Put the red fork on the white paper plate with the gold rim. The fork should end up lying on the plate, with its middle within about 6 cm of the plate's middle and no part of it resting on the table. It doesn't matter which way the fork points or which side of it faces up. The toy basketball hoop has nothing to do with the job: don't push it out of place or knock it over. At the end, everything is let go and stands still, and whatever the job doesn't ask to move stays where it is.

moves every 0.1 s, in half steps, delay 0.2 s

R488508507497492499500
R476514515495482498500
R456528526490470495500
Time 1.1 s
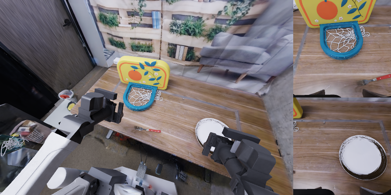C554 R574633274524567570595500468075 L459631316528566570594498465074

R441542536485458493495
R434554541480450492493
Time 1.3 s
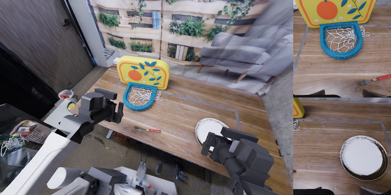C554 R570634276519568571597498475072 L459631316528566570594498465074

R434556541480448492500
R435552543482446492500
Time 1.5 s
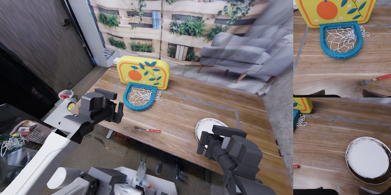C554 R564638279512571569599495488067 L459631316528566570594498465074

R433548543484446491500
R433550543484446491494
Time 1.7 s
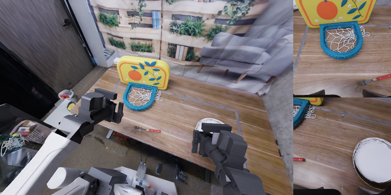C554 R559642282504574567600493501067 L459631316528566570594498465074

R432552542482446492494
R434554541482444492500
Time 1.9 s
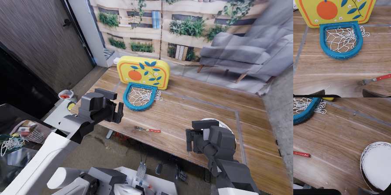C554 R553645286497577564599491515061 L459631316528566570594498465074

R433556537482444492500
R433558533480444492494
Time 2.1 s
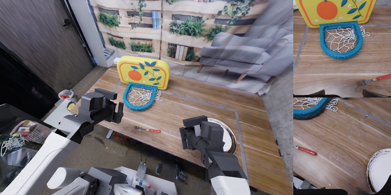C554 R550647289492578562596490525062 L459631316528566570594498465074

R431560532480444492494
R433560533480444492500
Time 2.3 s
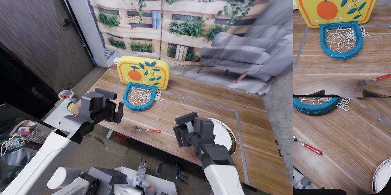C554 R544651292486581557592490538056 L459631316528566570594498465074

R432562531480444492500
R435564532482444492494
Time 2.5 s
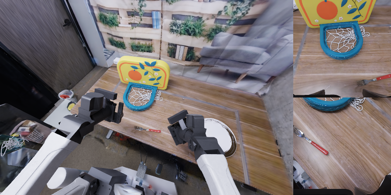C554 R539654294480584551586490551055 L459631316528566570594498465074

R435564532482444492494
R434566530482444492500
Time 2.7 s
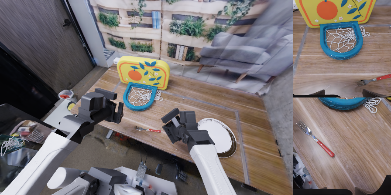C554 R533659298474587542575491565049 L459631316528566570594498465074

R434568530482444492500
R436570529480444492500
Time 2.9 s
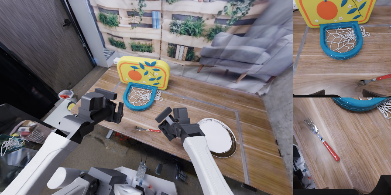C554 R529662300472589536568492573050 L459631316528566570594498465074

R442568527483448493500
R458556519488460496500
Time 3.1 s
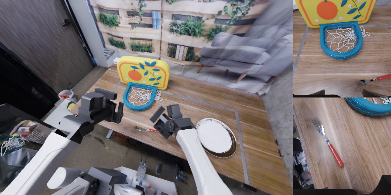C554 R524666303470591528558494581049 L459631316528566570594498465074

R466550512489466498500
R472546510488468496500
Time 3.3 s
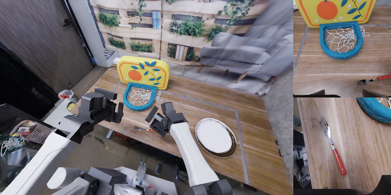C554 R520670305468592522548496588049 L459631316528566570594498465074

R470548511489470498500
R472550506489474498500
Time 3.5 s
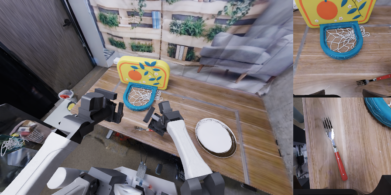C554 R518671307468593518541497591049 L459631316528566570594498465074

R477546500489478498500
R483542500489484498500
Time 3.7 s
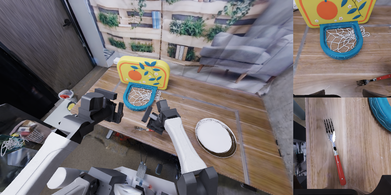C554 R516673308467593515536498593049 L459631316528566570594498465074

R483540500491488499500
R484542497491490499500
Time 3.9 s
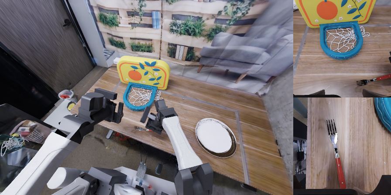C554 R515674309467594513533498595049 L459631316528566570594498465074

R483542495489492500500
R483542495489492500500
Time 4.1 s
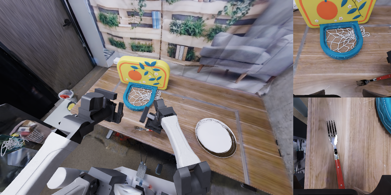C554 R514675310467594513531498595049 L459631316528566570594498465074

R488540491489494500500
R492536490491494499500
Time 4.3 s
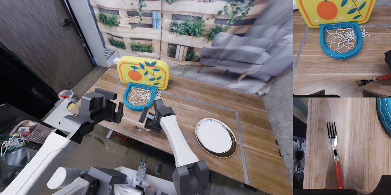C554 R513675310467594512530498595049 L459631316528566570594498465074

R494532489491496499500
R494532489491496499500
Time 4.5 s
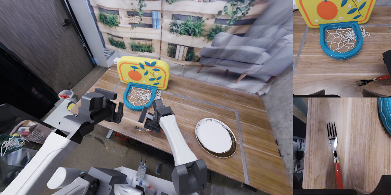C554 R513676310467594512530498595049 L459631316528566570594498465074

R494532489491496499500
R496532489491496499500
R496528489491496499500
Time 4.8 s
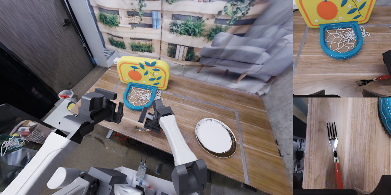C554 R512676310467594511529499596049 L459631316528566570594498465074

R497518492494498500500
R498508494
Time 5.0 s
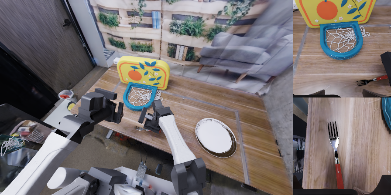C554 R512679310468594509528500596049 L459631316528566570594498465074

hold
hold
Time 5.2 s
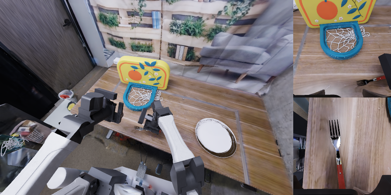C554 R512680309467594508528502596049 L459631316528566570594498465074

hold
R499504498500500500492
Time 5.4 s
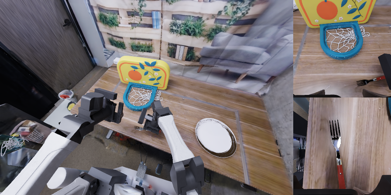C554 R512680309467594508528502596049 L459631316528566570594498465074

R497510497500500500492
R494516496
R494520494
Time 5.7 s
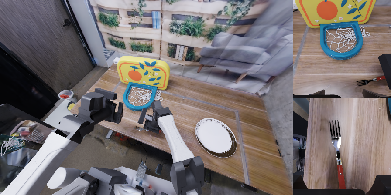C554 R512680309467594508528502596041 L459631316528566570594498465074

R494524489
R497520491
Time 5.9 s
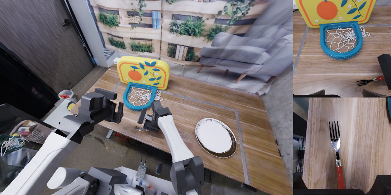C554 R511681309467594508527501596041 L459631316528566570594498465074

R499520492
R502518493
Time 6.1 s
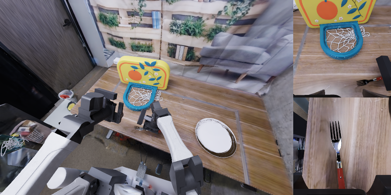C554 R510683309467594508527502596041 L459631316528566570594498465074

R502520493
R502522493
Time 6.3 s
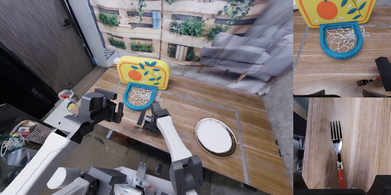C554 R510684309467594508527501596041 L459631316528566570594498465074

R502522493
R502522493
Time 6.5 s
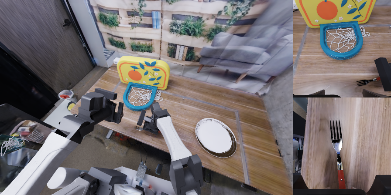C554 R510685309467594508527501596041 L459631316528566570594498465074

R503524490
R502524493
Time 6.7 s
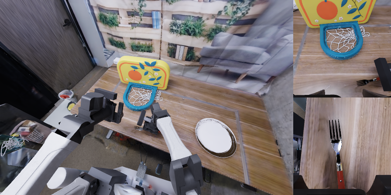C554 R510686309467594508527501596041 L459631316528566570594498465074

R502524493
R502526493
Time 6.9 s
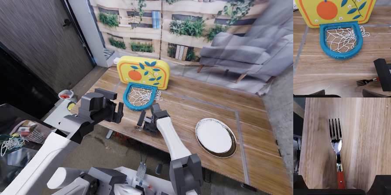C554 R510687309467594509527501596041 L459631316528566570594498465074

R503532490
R502532489495502498500
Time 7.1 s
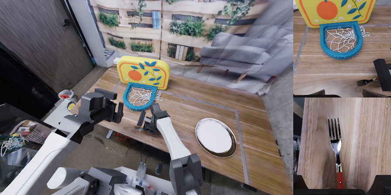C554 R510687310467594509527500596041 L459631316528566570594498465074

R504534488493504498500
R502536489495504498500
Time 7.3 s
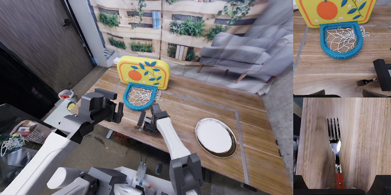C554 R510689310467594509527500596041 L459631316528566570594498465074

R500500500500500500500
hold
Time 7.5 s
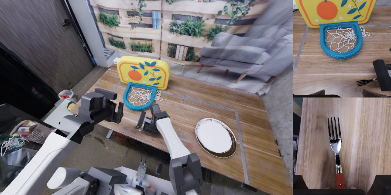C554 R510689309467594509527500596041 L459631316528566570594498465074

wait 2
R499502503500500500460
R501504502500500500460
R501504502500500500475
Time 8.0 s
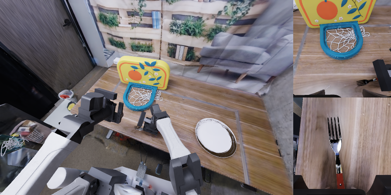C554 R510689309467594509527500596026 L459631316528566570594498465074

R501504504502500499488
R501504504502500499489
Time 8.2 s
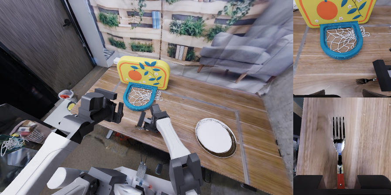C554 R510689309466594508527501596012 L459631316528566570594498465074

R501504504502500499489
R501504504
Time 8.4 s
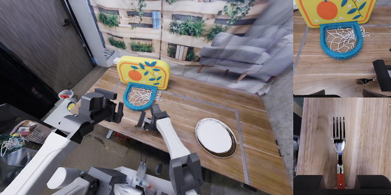C554 R510689309466594508527501596012 L459631316528566570594498465074

R501504502
R501504502
R501504502
R504488501
R507470502
R525448497502512499490
R540428498502522499490
R559418493503536501490
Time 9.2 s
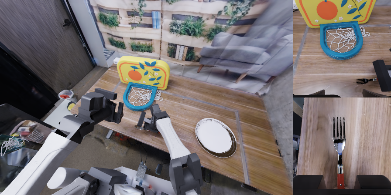C554 R510688309467594508526502596012 L459631316528566570594498465074

R580406497506548500490
R592402494508556499490
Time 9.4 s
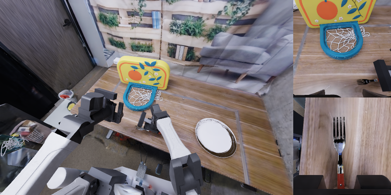C554 R512688307467594506531504595012 L459631316528566570594498465074

R595416487508560499490
R593438481504560499490
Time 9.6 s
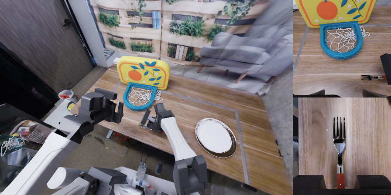C554 R519682308468594512542503591012 L459631316528566570594498465074

R593450475500560500490
R595456474500560500490
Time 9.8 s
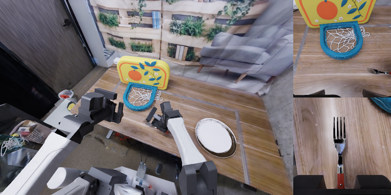C554 R526678308470594518555501584012 L459631316528566570594498465074

R595456474502560499490
R593454475504560499490
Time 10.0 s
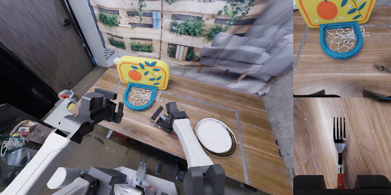C554 R533678307473594520566503575012 L459631316528566570594498465074

R593456475504560499490
R593458475504560499490
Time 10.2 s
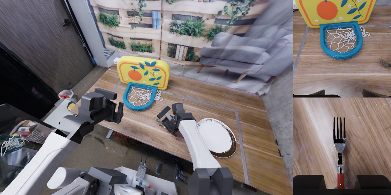C554 R540678306476594524575502566012 L459631316528566570594498465074

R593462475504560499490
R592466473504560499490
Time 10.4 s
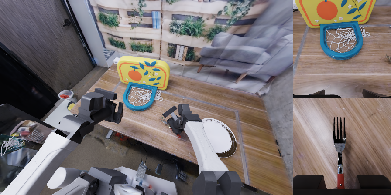C554 R549677304481594527586502552007 L459631316528566570594498465074

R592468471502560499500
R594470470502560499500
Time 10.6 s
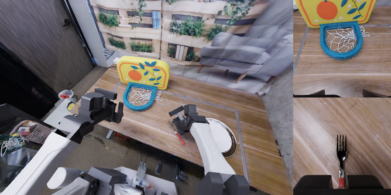C554 R554677304484594529591502542000 L459631316528566570594498465074

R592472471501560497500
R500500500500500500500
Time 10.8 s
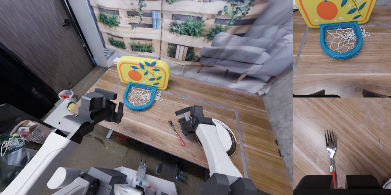C554 R562677303488594531596503529000 L459631316528566570594498465074

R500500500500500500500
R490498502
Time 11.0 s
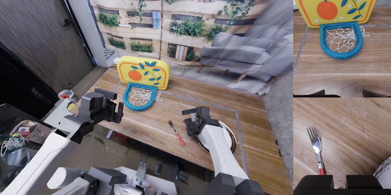C554 R568677301492595531598502520000 L459631316528566570594498465074

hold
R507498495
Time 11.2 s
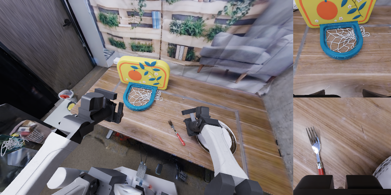C554 R565677302491594532597502524000 L459631316528566570594498465074

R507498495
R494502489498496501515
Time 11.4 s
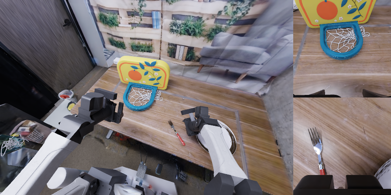C554 R565677302491594532597502524000 L459631316528566570594498465074

R479504484498490501515
R464508477498482501540
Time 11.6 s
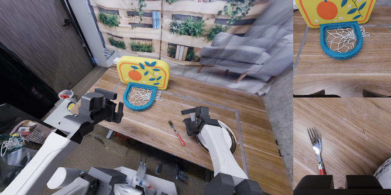C554 R565677302491594532597502523002 L459631316528566570594498465074

R458506473501480502525
R456496478503478501515
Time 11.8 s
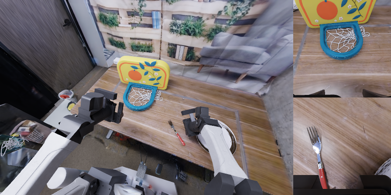C554 R565679301490595530597502525028 L459631316528566570594498465074

R460480485506480500500
R469468492510482498500
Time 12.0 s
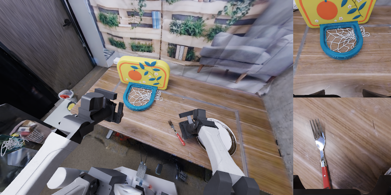C554 R561683298488596526595504530044 L459631316528566570594498465074

R474468492510486498500
R476472492508486499500
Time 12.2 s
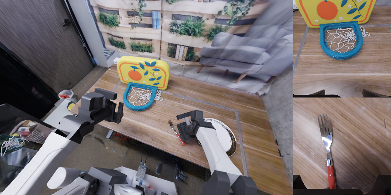C554 R559683297486595527594504534044 L459631316528566570594498465074

R476478492506488500500
R475480490506488500500
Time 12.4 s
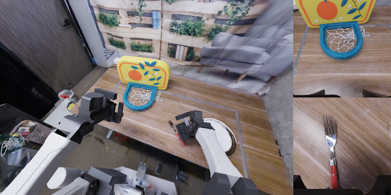C554 R558683297486595527593504536044 L459631316528566570594498465074

R478476493508490499500
R483472495508492499500
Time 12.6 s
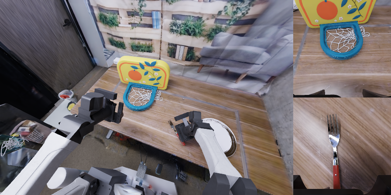C554 R557684296485595526593504538044 L459631316528566570594498465074

R487468498508494499500
R489468500508494499500
